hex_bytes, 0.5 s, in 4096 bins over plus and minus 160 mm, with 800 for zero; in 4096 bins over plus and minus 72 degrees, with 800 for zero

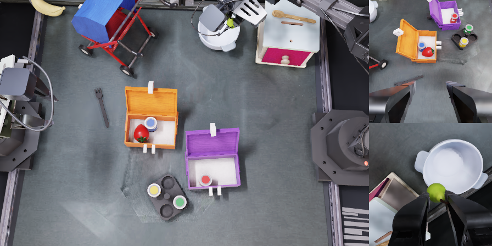R 134 809 497, -2 100 -1, -72 -1 69, 17. L -270 676 209, 62 78 -1, -2 1 -100, 42. Camera 939, 1 97 26, 100 -1 0

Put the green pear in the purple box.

A583205498037FE699CD880080080080080080054F
